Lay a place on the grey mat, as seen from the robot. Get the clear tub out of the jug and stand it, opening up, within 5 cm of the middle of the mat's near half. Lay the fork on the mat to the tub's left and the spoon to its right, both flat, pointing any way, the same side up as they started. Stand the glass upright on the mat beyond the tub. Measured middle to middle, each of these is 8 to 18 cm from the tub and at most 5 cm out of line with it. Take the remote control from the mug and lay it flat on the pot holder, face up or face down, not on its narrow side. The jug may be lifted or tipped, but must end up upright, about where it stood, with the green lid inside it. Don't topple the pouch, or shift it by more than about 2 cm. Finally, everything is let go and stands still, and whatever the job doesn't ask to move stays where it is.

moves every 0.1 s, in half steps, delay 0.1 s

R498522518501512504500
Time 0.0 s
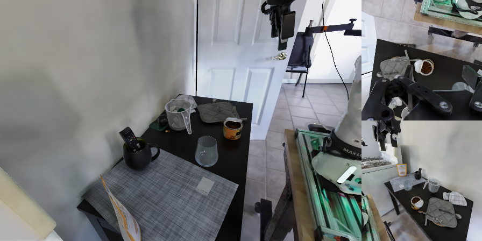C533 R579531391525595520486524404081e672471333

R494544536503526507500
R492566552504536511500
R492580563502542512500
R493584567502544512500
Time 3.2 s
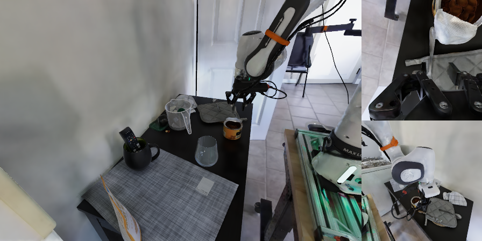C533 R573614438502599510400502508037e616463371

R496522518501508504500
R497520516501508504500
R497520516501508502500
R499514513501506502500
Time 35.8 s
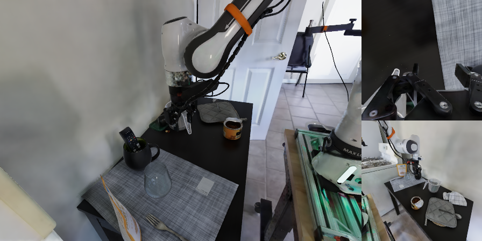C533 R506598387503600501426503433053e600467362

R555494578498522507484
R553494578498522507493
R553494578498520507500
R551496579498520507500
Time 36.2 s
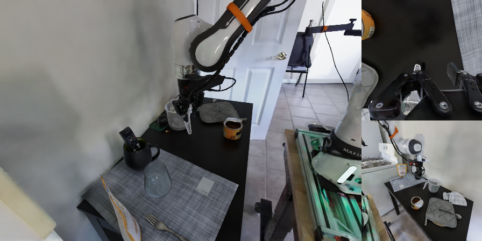C533 R512598399504600501420503440037e602466364

R551496579498520507500
R551498579498522507500
R550498577498522507500
R548500578499522509500
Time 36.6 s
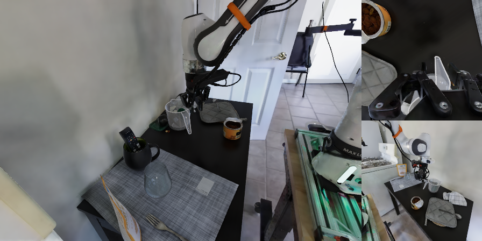C533 R519598412504600500415504448037e604466366

R548502578499522509500
R547502579499522509500
R547504579498522507500
R545506579498520507500
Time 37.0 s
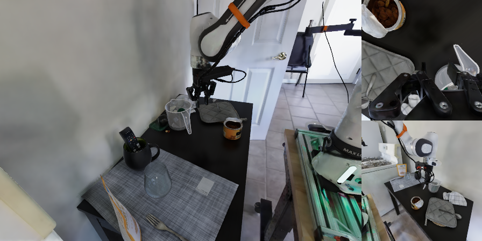C533 R527598425503600500410503457037e606466369

R541508581498520507500
R538512584498520507500
R533516588498522507500
R532520591498522507500
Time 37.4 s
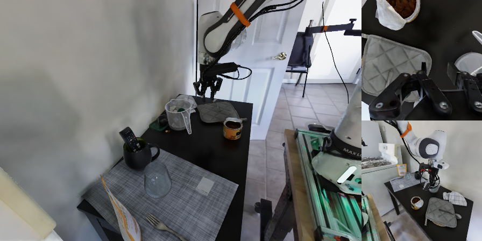C533 R535598437503600500406503465037e607466371

R531524593500522506500
R531526593500522506500
R529526594500522504500
R530530596500522504500
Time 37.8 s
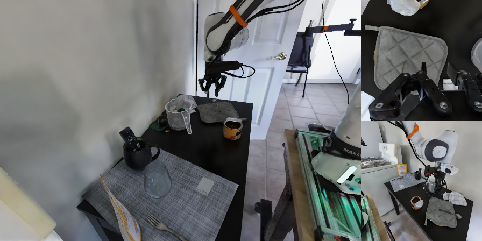C533 R543599451503600500403502476037e607468377

R530532596500520504500
R531536595500520504500
R531542593500522504500
R531546593500522504500
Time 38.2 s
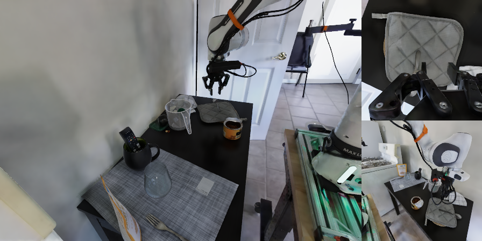C533 R549602462503600500401503484037e605471382

R527548588500520506500
R517540568500516506500
R511542558500514506500
R506542549500512506500
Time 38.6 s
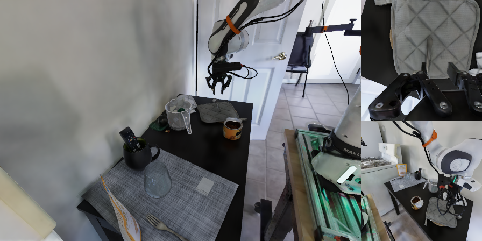C533 R554607472503600499400502493037e603475388

R504542545502512506500
R504540544502510506500
R503536537502510506500
R500532530502508506500
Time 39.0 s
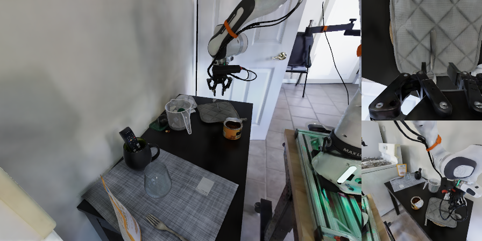C533 R556612477502600498400502497037e602478392

R499530526502506506500
R498530522504504505500
R497530520504504505500
R497530520502504506500
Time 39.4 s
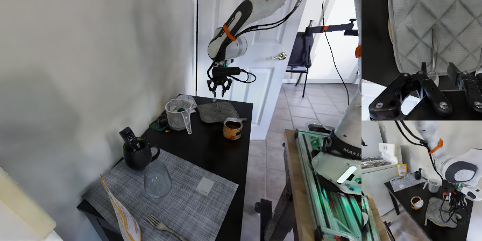C533 R557614478502600498400502498037e601480394

R498528518502504506500
R498522518502504506500
R498516518502504506500
R496512517502504506500
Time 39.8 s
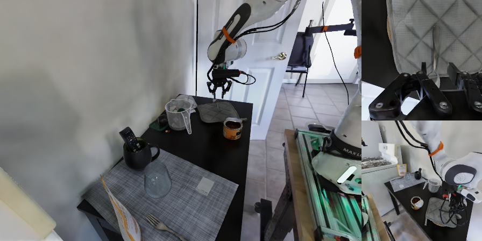C533 R557617479502600498400502498037e600481395

R496510517504504505500
R497510514502504506500
R497510514502504506500
R500510511
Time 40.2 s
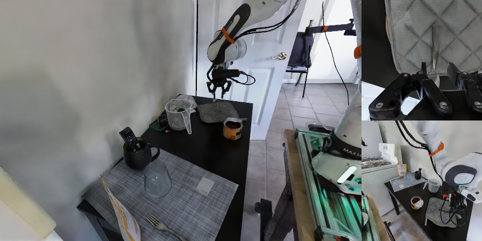C533 R556617479501600498400501499037e600482396

R501508508
R500504504
hold
hold
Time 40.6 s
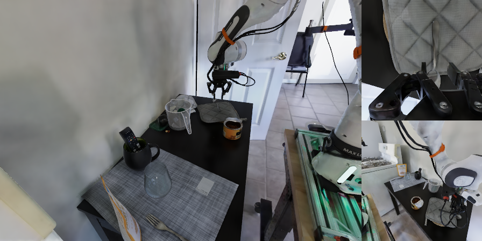C533 R556618481500600499400500500037e599482396

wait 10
R499522498
R499546498
R499560498
R500568500
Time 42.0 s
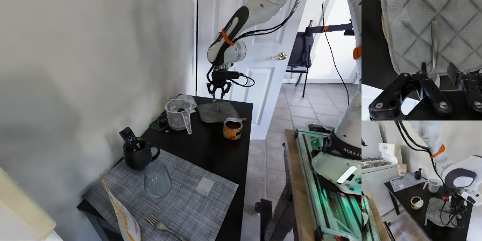C533 R556620480500600498400500500037e599483397

R499556503
R498538505
R496520508
R495508508
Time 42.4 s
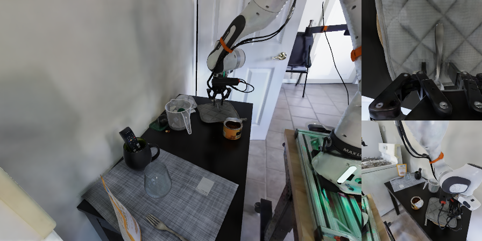C533 R557628479500600498400500500037e597487399

R495504508
R495504508
R496506506502500499462
R498506505500500500462
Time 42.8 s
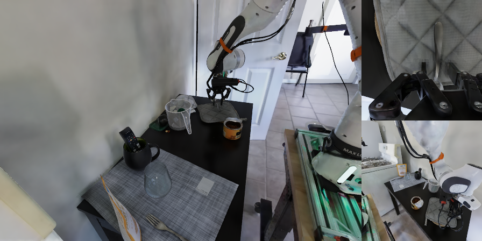C533 R556628480500600499400500500036e597487400

R500506504500500500464
R501504502500500500473
R501502502500500500481
R502500499500500500490
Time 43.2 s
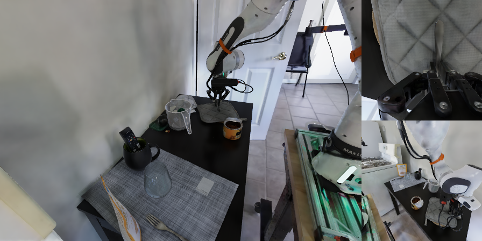C533 R556629480500600499400500500008e596488400

R502498499500500500491
R502498499500500500491
R502498499500500500491
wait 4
R502478499
R502458499
R501430497
R502404495
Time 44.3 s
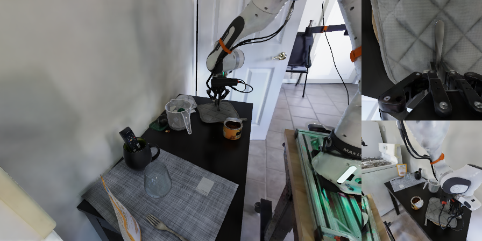C533 R555627482499600500400499500008e597486399

R507396491
R512398487
R516426485
R519456482498500494491
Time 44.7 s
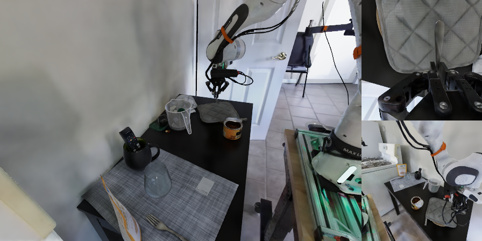C533 R553614483497600500400497500008e600482396

R521480482497500493491
R520492480497500493491
R521494482497500493491
R519492482497500493491
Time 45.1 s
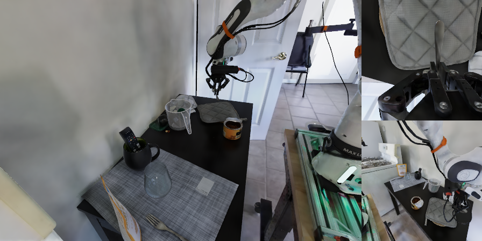C533 R554612482497600500400497500008e601480395

R516490485500500494491
R508490488
R503490490
R500494494
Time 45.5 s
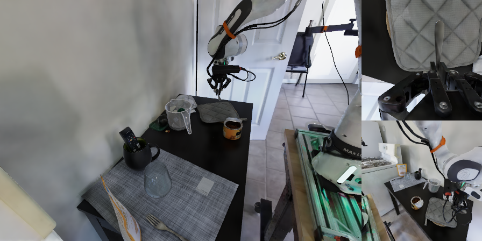C533 R556611481500600499400500500008e601479394

hold
hold
R501504504
R500504504
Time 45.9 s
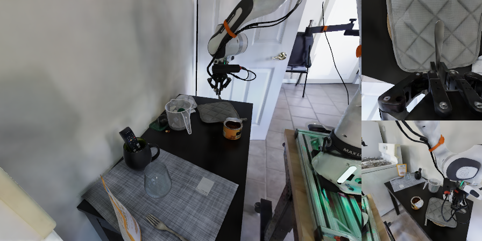C533 R556611480500600499400500500008e601479393

R499502503
R497502503
R497502503
R497502503
R497502503
R497502503
R497502503
R497502503
R497502503
R497502503
R497502503
R491500476500494500491
R485500448500488500491
R481498420500484500491
R479492399501480502491
R483486391501480502491
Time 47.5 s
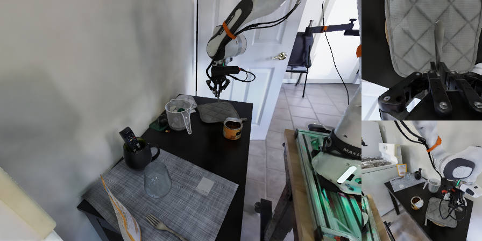C533 R553612475501600498400501496008e601478391

R488480387501478504491
R492478388503478503491
R493480390503478503491
R495482389503478503491
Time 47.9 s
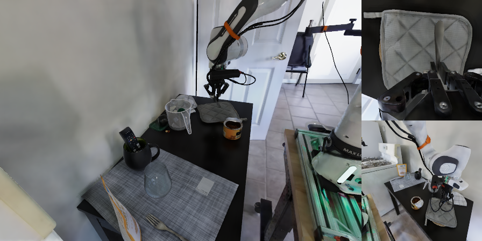C533 R549611458502600498401501484008e602473384

R493484391503480503491
R492484392501480504491
R492484394501480504491
R490484395503480503491
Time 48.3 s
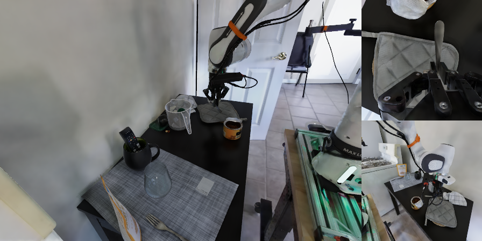C533 R545611443502600498403501474008e604469378

R491486397503480503491
R490486395503480503491
R490488395504480505491
R491488397504482505491
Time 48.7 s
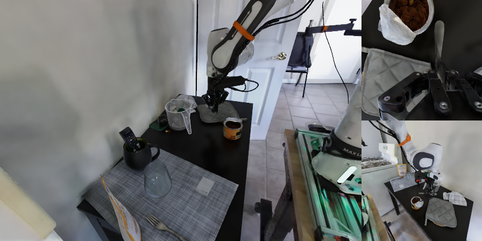C533 R542611428502600498407501463008e606467372

R491488397503482503491
R490488399503482503491
R488490400503482503491
R489492402504482505491
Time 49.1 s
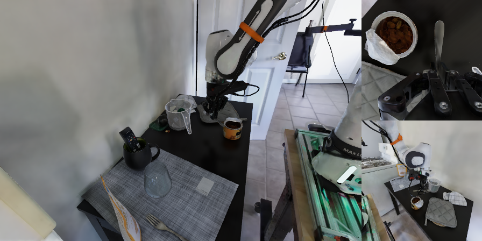C533 R539611415502600498411501455008e607465368

R489494402504482505491
R489494402503482503491
R487494402503482503491
R486496405501482504491
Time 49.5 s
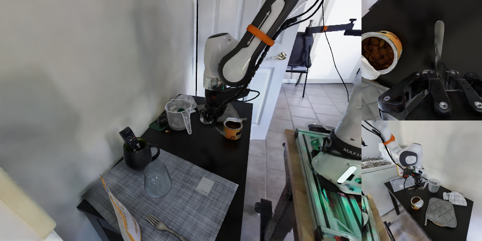C533 R535612399502600499417501445008e608464363

R485496408502482506491
R485500408502482506491
R485502408501484504491
R485504408503484503491
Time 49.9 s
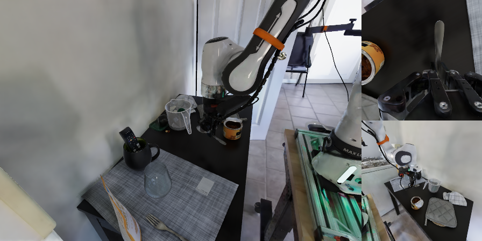C533 R532613386501600499422500437008e607464360

R483508408503482503491
R481512409503482503491
R479518410501482504491
R476526413501482504491
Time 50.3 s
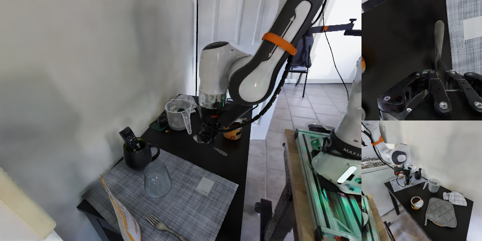C533 R528614370501600500430501429008e605464357

R472536414499482503491
R471540417499482503491
R474532443499488503491
R470538456499490503491
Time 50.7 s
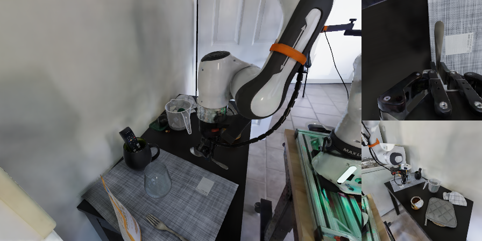C533 R526617359500600501436501423008e601465356

R470540464499492503491
R468544467501492502491
R472544470500492500491
R473538474498494501491
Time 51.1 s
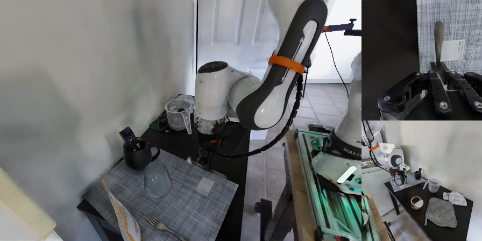C533 R523622353500600501441501419008e596468356

R476532481499494503491
R479524491
R483520496
R485520499
